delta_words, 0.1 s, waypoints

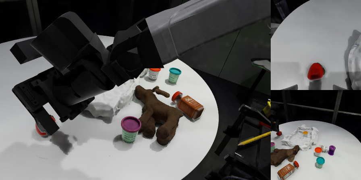R -138 289 276, -69 65 31, 41 0 91, 74. Camera 360, 8 56 82, 99 -14 0

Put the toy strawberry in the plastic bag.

R left 3 up 2 away 4 cw 1 tipleft 1 close 1
